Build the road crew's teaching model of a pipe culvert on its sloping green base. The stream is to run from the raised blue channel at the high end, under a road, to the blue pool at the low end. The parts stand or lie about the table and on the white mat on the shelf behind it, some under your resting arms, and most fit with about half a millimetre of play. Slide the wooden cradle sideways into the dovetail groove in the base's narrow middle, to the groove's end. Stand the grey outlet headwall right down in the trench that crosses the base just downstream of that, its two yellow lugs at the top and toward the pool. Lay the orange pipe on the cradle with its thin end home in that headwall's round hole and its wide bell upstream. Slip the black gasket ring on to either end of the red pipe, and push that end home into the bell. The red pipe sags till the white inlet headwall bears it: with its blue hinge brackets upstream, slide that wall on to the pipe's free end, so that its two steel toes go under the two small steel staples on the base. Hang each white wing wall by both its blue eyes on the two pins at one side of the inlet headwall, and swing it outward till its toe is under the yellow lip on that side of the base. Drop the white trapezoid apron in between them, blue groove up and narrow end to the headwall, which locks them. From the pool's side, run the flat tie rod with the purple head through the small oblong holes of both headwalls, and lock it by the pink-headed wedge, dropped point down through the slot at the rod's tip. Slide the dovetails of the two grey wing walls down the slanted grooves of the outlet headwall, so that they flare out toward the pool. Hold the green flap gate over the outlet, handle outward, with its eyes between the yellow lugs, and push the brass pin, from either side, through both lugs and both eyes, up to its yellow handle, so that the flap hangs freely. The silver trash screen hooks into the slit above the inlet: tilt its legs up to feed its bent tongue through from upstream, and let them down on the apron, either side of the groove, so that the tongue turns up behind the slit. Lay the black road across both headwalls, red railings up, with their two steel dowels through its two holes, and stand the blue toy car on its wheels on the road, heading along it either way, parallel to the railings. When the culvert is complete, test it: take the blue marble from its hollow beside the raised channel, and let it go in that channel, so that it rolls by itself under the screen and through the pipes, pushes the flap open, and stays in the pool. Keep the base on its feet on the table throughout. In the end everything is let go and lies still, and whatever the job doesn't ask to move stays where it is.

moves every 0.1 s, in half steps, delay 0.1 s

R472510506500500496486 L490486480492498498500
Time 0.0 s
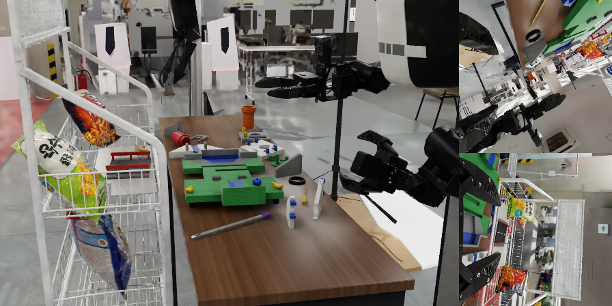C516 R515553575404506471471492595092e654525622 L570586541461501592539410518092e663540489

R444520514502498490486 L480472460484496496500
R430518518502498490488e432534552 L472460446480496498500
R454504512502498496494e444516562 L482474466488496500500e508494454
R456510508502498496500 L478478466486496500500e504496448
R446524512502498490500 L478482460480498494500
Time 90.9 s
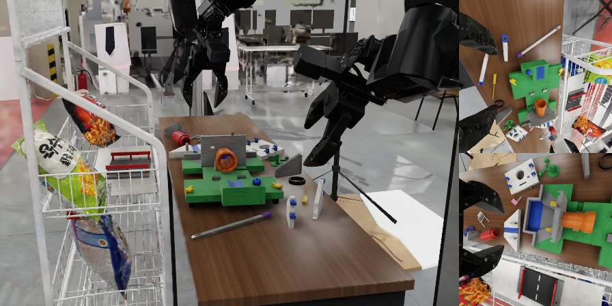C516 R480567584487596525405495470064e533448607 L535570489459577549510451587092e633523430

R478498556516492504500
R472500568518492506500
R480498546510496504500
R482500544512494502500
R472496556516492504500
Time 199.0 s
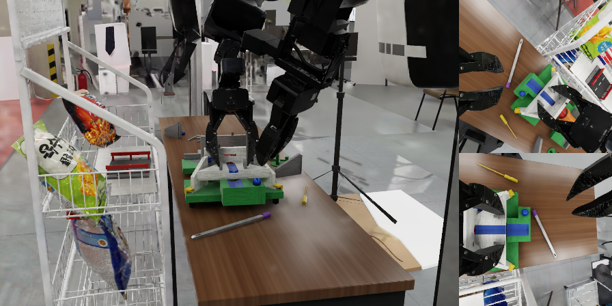C516 R502585508504592461401500489060e528483598 L517571477472591531564494577026e596473418

R500504498
hold
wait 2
R500506500
R500510500
R500512498
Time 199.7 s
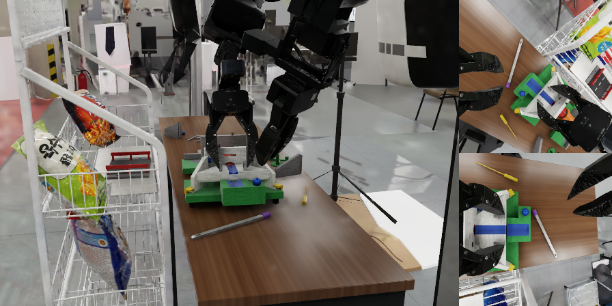C516 R502586507504592461401500489060e528483598 L517571477472591531564494577026e596473418

R500512498
R500510498
R500510500
R500510498
R500512498
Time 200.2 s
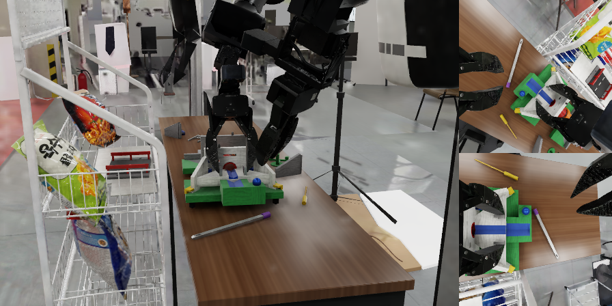C516 R502589507504592461401500489060e528485597 L517571477472591531564494577026e596473418

R500512498
R500512500
R500506500e502512504
Re502510506
hold
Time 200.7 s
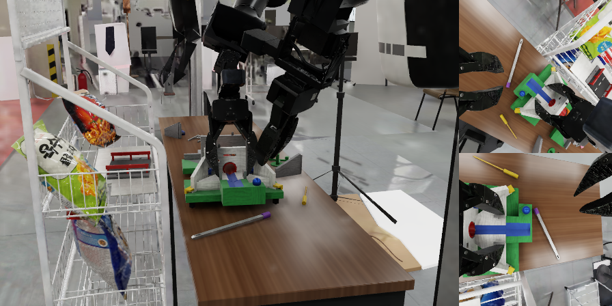C516 R501591507504592461401500489060e529487597 L517571477472591531564494577026e596473418

hold
hold
R502502500498500500514
R502502500498500500506
hold
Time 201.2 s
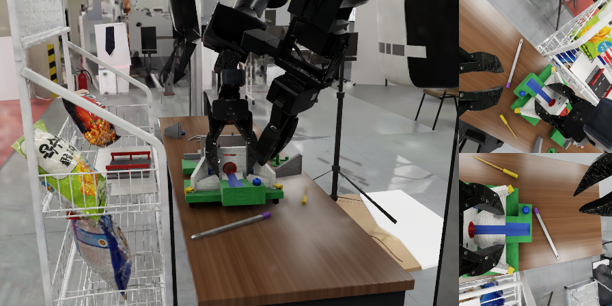C516 R502591507504592460401499489063e529487597 L517571477472591531564494577026e596474419

R498502504
R498502504
hold
R500478502 L492508498500486494505
R500456502 L484518494500472488505
R504436510498506502465 L478520496500470488507
R512428516496512502465 L480518496500472490500
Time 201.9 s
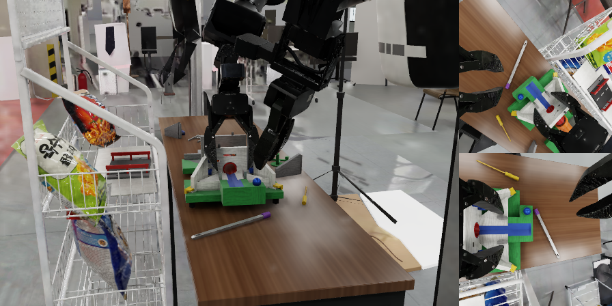C516 R501586509503592460400499490062e528485600 L516573476473592527553491584030e593474420

R514436518496510500472 L484514496498478492500
R518438518494512500489 L486514496498480492500
R520438526494516502500 L484514498500478492500
R524436532494518502500 L484516496500478492500
R518456514494510500500 L490510498500486496500
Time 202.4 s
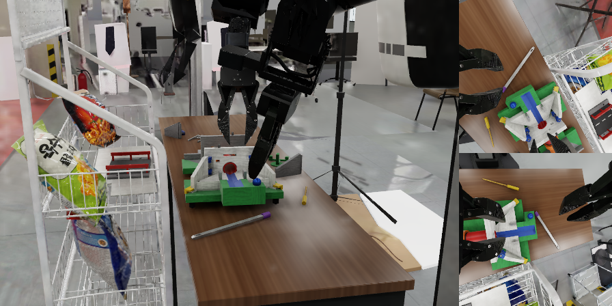C516 R505572517497591458400499505031e529479613 L512577475475595521534488593034e587476423

R516458518494510500500 L490512498500486496500
R520450532494518502500 L488516498500480492500
R522440540492522502500 L484518496500478492500
R518460516494512500500 L490512498500486496500e490516508
R518466522492512500500 L492516496500484494500e490518508
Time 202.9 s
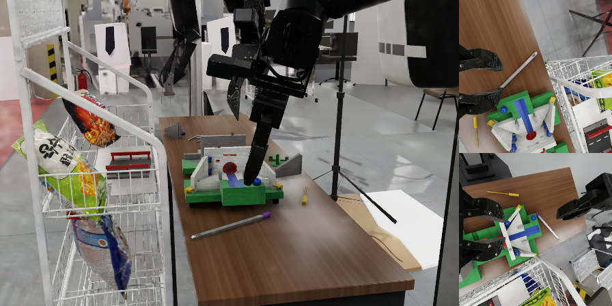C516 R509561525490589455402499521031e533477627 L509580475477596517518487597034e584478426

R524460536490520502500 L488518500500478492500
R522460542492522502500 L484520496500478492500
R520476514494508500500 L484524498500474490500
R506488498 L480530494498468488500
R502494492 L482534496498466486500
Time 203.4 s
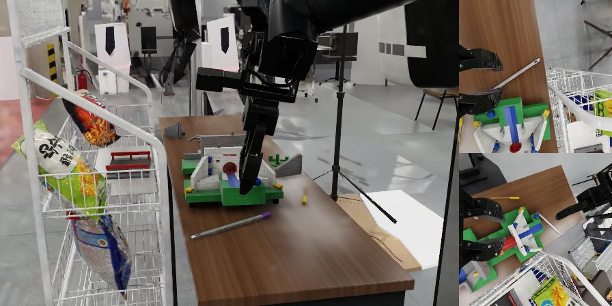C516 R513555533483587453406500533031e539476638 L505584474481597513497486599034e580482429

R500494494 L480536494498466486500
R500494494 L480536494498466486500
R500494494 L482536494496468484500
R502496494 L484536494496470486500
R502498496 L484530494496474488500e478532534
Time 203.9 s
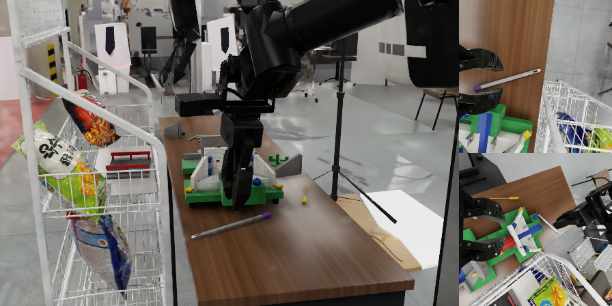C516 R512555533483586453406500533031e539476638 L500593473491599507466490594034e572488437

L490526494496480490500
L492514502500488494500
L494510502500490496500
L492510498498488496500
L492514500498488494500
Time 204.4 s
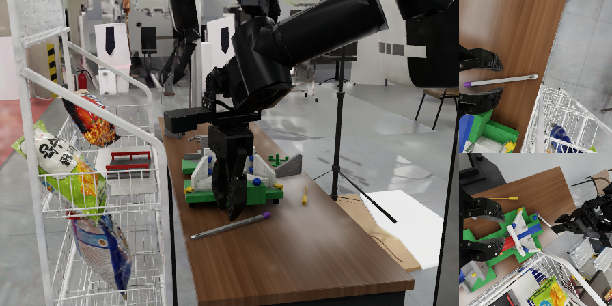C516 R513554532483586452405500533031e539476638 L498597472497600504453495588034e569492443

L492514500498488494500
L492514498498488494500
L494510500498490496500
L496504500e500518508
Le504514502
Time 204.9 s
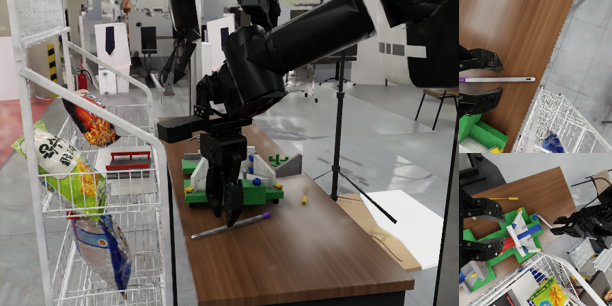C516 R513554532483586452405500533031e539476638 L497600472501600502445499583034e566495448

hold
hold
hold
hold
hold
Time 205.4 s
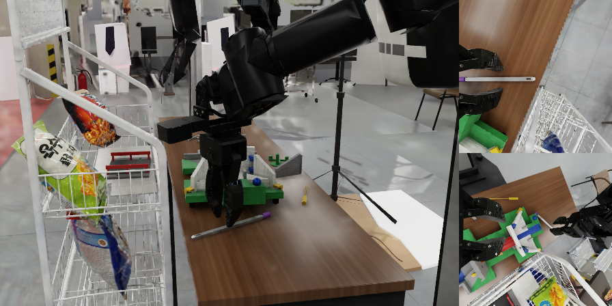C516 R513554532483586452405500533031e539476638 L496600472501600502444499583034e567497448

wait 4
L500506500
L500512500
L502518502
L504518502
L504518502
L502512502
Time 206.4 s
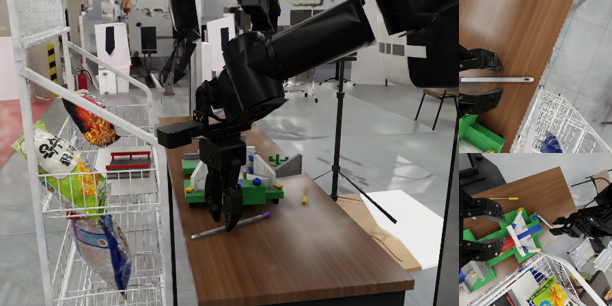C516 R513554532483586452405500533031e539476638 L496603472501600502444499583034e566498449

L502506504500502498467
L502504502500502500467e502510504
L500502502500500500476e504510500
L502502504502500500493
L502502504500500500493
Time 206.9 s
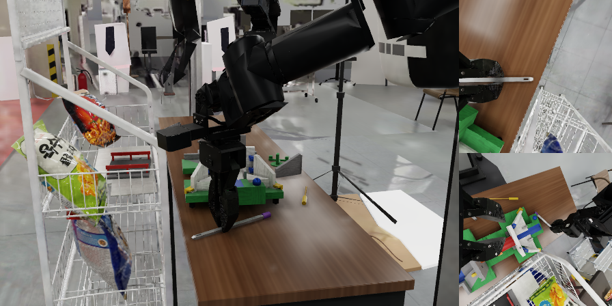C516 R513554532483586452405500533031e539476638 L496604472501600502444499583008e566499450

L502502502500500500493
hold
hold
hold
hold
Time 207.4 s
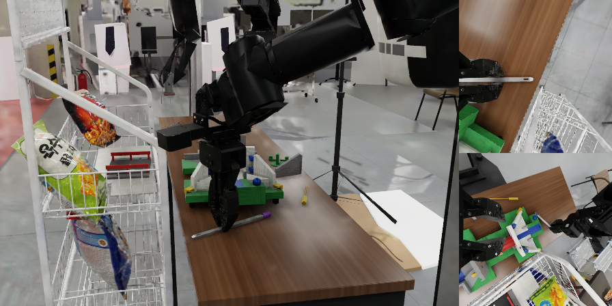C516 R513554532483586452405500533031e539476638 L496604472501600502444499583008e567499450

L502466500
L500432500
L490394502
L486378504
L492384522500488504493e522476462
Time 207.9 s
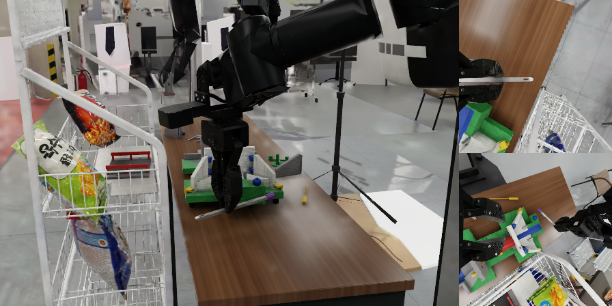C516 R513554532483586452405500533031e539476638 L498591472503600502444500583009e569495444

L496394540500478502493e522488470
L508428568504472502493
L508454570502468502493
L516470572500466500493
L514472572500466500493
